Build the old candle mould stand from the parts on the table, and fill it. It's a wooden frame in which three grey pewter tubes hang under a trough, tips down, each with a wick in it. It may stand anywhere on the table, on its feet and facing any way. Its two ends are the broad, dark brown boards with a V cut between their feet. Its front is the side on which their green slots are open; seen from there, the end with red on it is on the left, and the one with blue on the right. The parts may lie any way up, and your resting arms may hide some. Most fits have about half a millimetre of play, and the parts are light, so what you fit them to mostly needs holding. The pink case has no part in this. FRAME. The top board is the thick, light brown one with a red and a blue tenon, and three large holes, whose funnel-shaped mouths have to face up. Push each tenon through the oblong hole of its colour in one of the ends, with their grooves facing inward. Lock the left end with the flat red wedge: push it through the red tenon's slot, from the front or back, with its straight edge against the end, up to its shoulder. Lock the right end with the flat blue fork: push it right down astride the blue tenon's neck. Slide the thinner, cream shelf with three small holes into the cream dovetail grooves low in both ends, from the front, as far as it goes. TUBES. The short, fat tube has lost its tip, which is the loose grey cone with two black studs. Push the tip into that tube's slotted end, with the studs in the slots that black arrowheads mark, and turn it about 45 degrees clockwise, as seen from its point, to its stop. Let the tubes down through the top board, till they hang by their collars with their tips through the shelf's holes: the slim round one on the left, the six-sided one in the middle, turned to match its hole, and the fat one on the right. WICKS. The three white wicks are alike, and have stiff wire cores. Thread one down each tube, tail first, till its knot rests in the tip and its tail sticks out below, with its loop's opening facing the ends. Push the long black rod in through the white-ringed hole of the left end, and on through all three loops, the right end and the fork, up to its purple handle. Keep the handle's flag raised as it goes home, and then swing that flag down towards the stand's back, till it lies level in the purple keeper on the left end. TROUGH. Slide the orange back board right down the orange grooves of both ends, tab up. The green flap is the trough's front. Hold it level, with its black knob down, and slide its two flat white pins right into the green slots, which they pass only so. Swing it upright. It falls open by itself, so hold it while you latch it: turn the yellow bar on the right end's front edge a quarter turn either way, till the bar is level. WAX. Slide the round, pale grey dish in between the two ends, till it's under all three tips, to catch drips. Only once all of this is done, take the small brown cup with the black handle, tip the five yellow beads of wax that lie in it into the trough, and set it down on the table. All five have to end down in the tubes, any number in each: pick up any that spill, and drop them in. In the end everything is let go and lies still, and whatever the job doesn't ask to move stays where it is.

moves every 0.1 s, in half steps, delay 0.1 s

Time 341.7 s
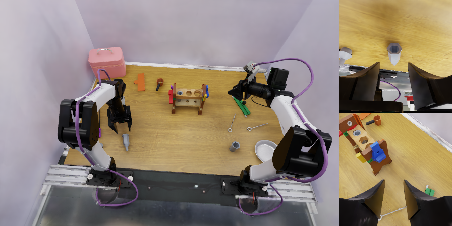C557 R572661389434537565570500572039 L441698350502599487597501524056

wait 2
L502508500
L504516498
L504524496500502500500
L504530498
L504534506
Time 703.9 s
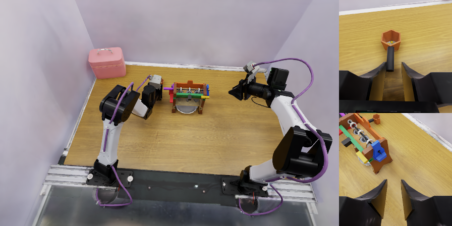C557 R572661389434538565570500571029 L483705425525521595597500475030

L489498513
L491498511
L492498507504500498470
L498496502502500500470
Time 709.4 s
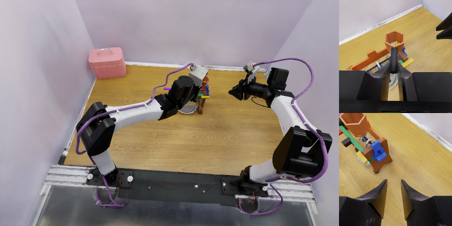C557 R572661389434538565570500571029 L531654385557522579581504441014

L485546509499488490490
L492546503497492492490
L496540498498492494490
L497526492498494494490
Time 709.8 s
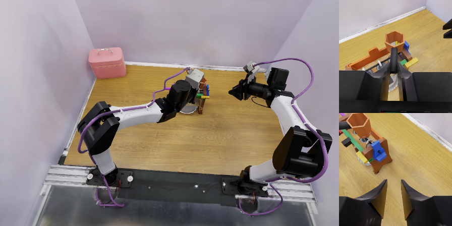C557 R572661389434538565570500571029 L530658386555519581582502443014

L499516486498494496490
L499512484496494496490
L501510480496494496490
L502508476496496498490
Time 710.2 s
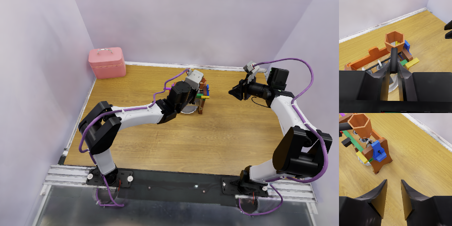C557 R572661389434538565570500571029 L530659386554518582583502445014

L499508480496494498490
L495508486496494498490
L491508491496494498490
L489508493496494498490
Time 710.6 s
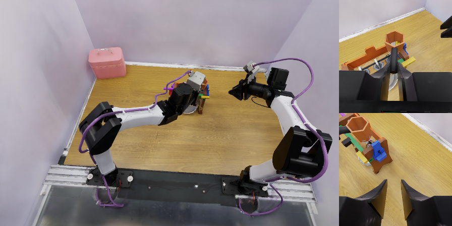C557 R572661389434538565570500571029 L531659384554518582583502445014

L491508491496496498490
L491508491496496498490
L491508491496496498490
L493506492
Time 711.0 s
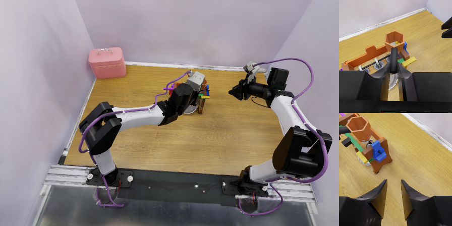C557 R572661389434538565570500571029 L531659384553518583584501446014

L494500494
L496494498
L496494498
hold
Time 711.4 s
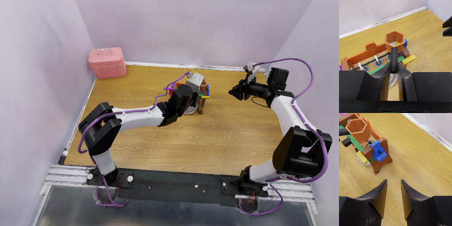C557 R572661389434538565570500571029 L530660383552519583585500447014

hold
L500506500
L500506500
L500506500
L500504500
L502504500
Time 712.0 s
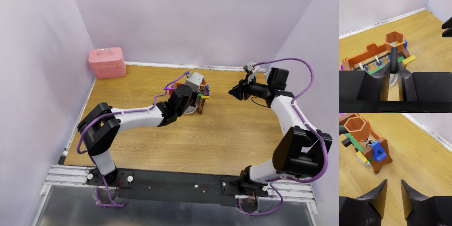C557 R572661389434538565570500571029 L530659383552518583585500447014

hold
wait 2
L498498502485500493490
L496494504471500486490
L498488504458500479490
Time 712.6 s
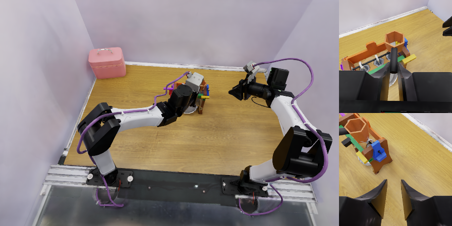C557 R572661389434538565570500571029 L529661383552521583585499447014

L502468506454500471490
L499460508453500467490
L496464504451500467490
L498472500447502468490
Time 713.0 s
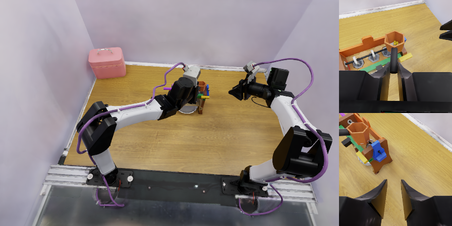C557 R572661389434538565570500571029 L529660384554532578584480450014

L500472500447502468490
L502472500447502468490
L502476500445502468490
L500488502446504470490
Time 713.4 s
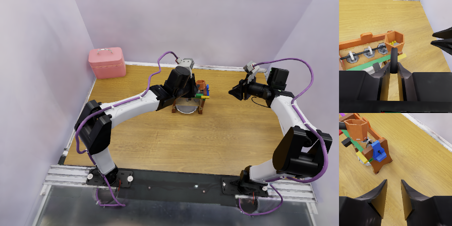C557 R572661389434538565570500571029 L528656384558541570581458459014

L502498504446504472490
L502512506446504474490
L505518508446506476490
L505516508446506474490
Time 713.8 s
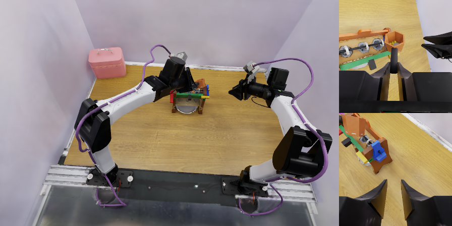C557 R572661389434538565570500571029 L527654385563548560574439471014

L505508510448506474490
L505504510450506472490
L505502510450506472490
L503502510450506472490
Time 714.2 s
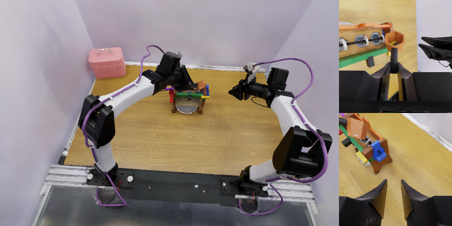C557 R572661389434538565570500571029 L526656387569553549566427486014

L503502510450506472490
L503500510456506475490
L504500506460506477490
L504498506466506480490
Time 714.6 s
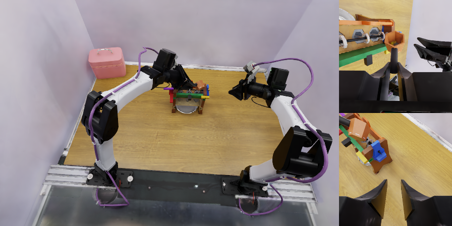C557 R572661389434538565570500571029 L525657389575554538558419503014

L502496506468506480490
L501496510471506482490
L499498512471506482490
L499500512471506482490
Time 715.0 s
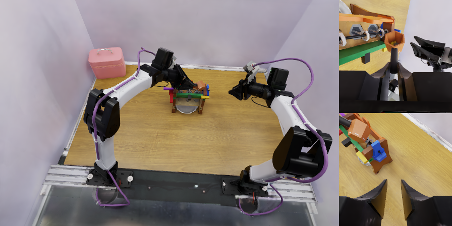C557 R572661389434538565570500571029 L525657390579553530552416513014

L499500510471506482490
L499500510471506482490
L499498512471506482490
L499496512473506482490
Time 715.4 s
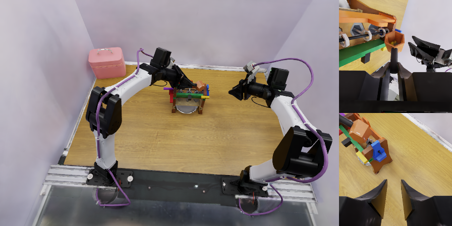C557 R572661389434538565570500571029 L525658391582552524547415524014

L497494512473504482490
L497494510473504482490
L497492512473506482490
L497492514475506482490
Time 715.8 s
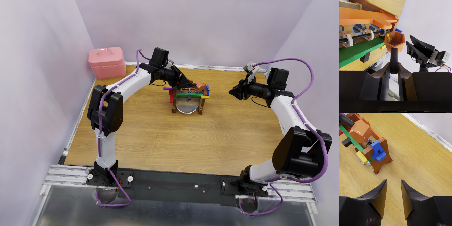C557 R572661389434538565570500571029 L524659392584550519543416533014

L497492514475506482490
L497494512475506482490
L497492512475506482490
L497490514476506480490
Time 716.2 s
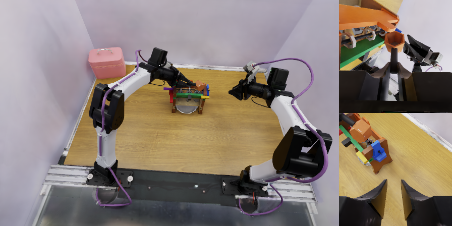C557 R572661389434538565570500571029 L524659393587547513538418543014

L495490516476506480490
L495490516476504480490
L495490516476506480490
L497490514483506483490
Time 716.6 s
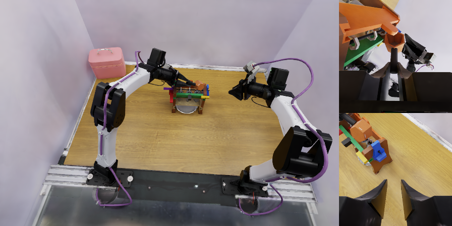C557 R572661389434538565570500571029 L523659394590543509533421552014

L497490510489506487490
L497490510495506488490
L497488508497506490490
L497488508499506490490
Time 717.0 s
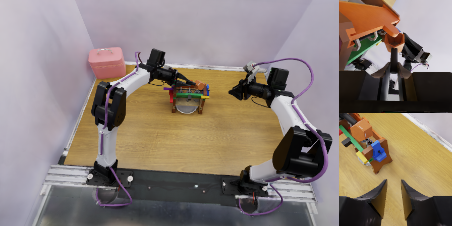C557 R572661389434538565570500571029 L523660395591541506531423557014

L497492510497504492490
L497494508499504492490
L498496506
hold
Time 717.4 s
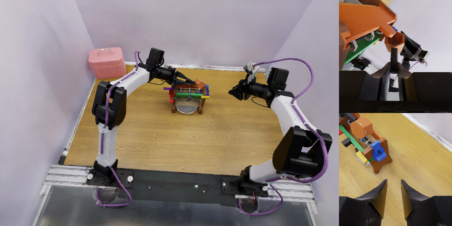C557 R572661389434538565570500571029 L523658396592538505529423557014

hold
hold
hold
hold
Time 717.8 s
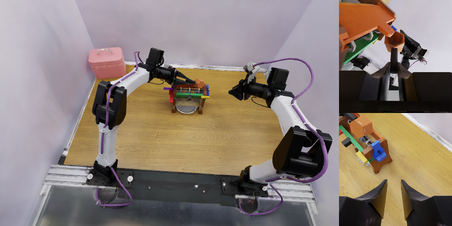C557 R572661389434538565570500571029 L523658396593536504528422556014

hold
L510484493514504499490
L519466489530510496490
L525448484543514491490
L527438482553518488490
L530432474559520488490
L530424470561520487490
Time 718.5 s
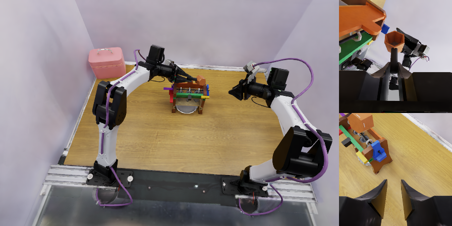C557 R572661389434538565570500571029 L524654396594533505527414544014

L528420468565520485490
L524414466567518485490
L521410464569518485490
L521400460571518483490
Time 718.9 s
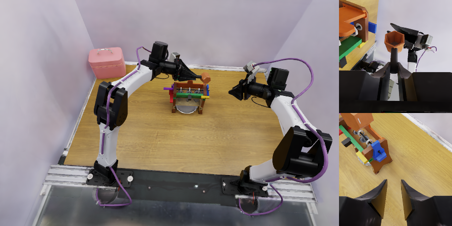C557 R572661389434538565570500571029 L529648395596527504526406521014

L521394456573516483490
L519394453573514483490
L520400448573512483490
L520404446573510485490
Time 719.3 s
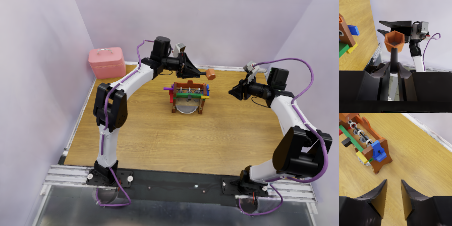C557 R572661389434538565570500571029 L532639391598520503521402495014

L522414442573506487490
L522424438573502489490
L521442432572494491490
L519464428570486495490
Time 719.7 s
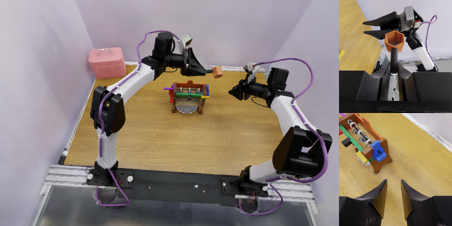C557 R572661389434538565570500571029 L536629383599514501513407466014

L513498427562478501490
L507520433557472506490
L498526452547470507490
L494538468543468509490
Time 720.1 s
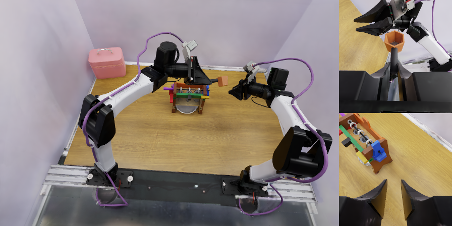C557 R572661389434538565570500571029 L538631369599514507515417446014

L488550479543466511490
L487562481541466513490
L487570483541468513490
L487568493543470511490
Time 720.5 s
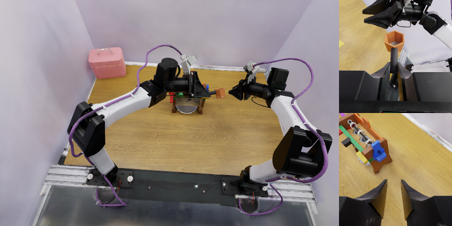C557 R572661389434538565570500571029 L538639362597519517525425438014

L486568501545470511490
L484570507547470511490
L485566509549472510490
L485558511549472510490
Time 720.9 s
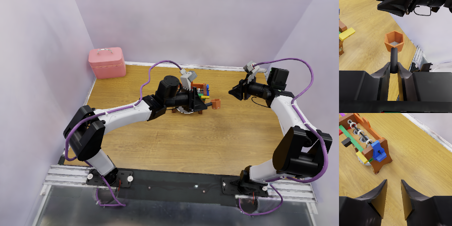C557 R572661389434538565570500571029 L537657358592525529538438431014

L483556517549472508490
L483556519549474508490
L482560521547474509490
L480570522547474513490
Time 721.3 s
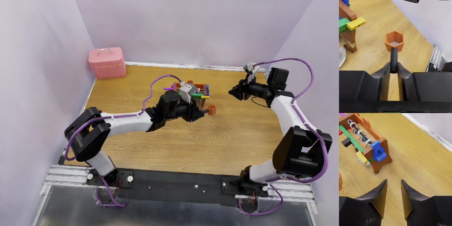C557 R572661389434538565570500571029 L535668357588525540547453425014

L475580518547474515490
L471572516543476515490
L463566513543474515490
L455558511545474515490
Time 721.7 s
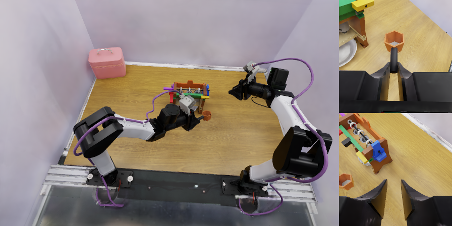C557 R572661389434538565570500571029 L533682357583526549555470422014

L457544509541476511490
L454540507539476513490
L455528509537478509490
L463512511531480506490
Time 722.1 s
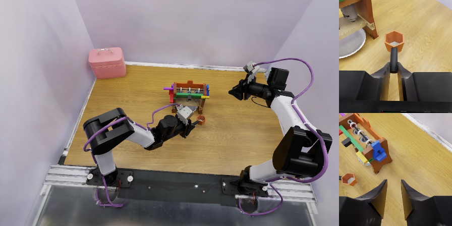C557 R572661389434538565570500571029 L528693356578525557562485423014

L463510509525482506490
L464508507523484506490
L468506504518486505490
L472516502514488505490
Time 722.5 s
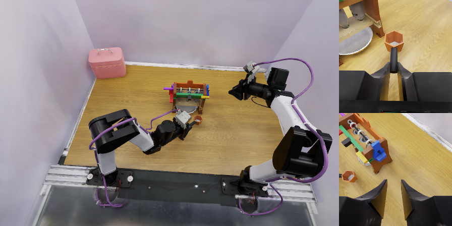C557 R572661389434538565570500571029 L525695357575521563565494424014

L476518504512488505490
L476518504510490503490
L478514502508490503490
L478512502508492503490
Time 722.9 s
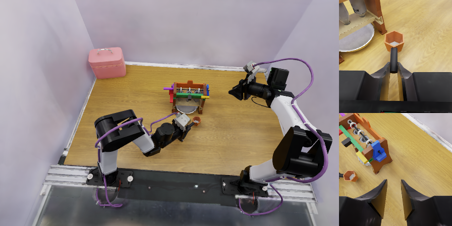C557 R572661389434538565570500571029 L524698357574520564566497425014

L480510501508492501490
L480516501508492503490
L480522501506492504490
L480514501506492504490
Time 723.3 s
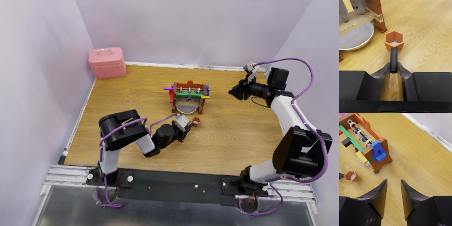C557 R572661389434538565570500571029 L524700357574520564566497425014

L480506501506492504490
L480498501506492502490
L480498501506492502490
L480500501506492504490
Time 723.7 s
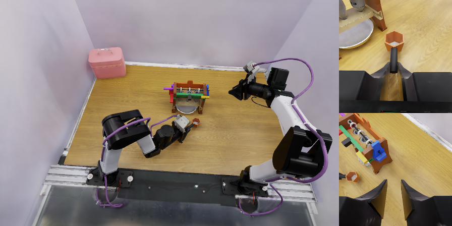C557 R572661389434538565570500571029 L524702357574520564566497425014

L480502499506492504490
L482502501506492504490
L490498501504494502490
L496496502
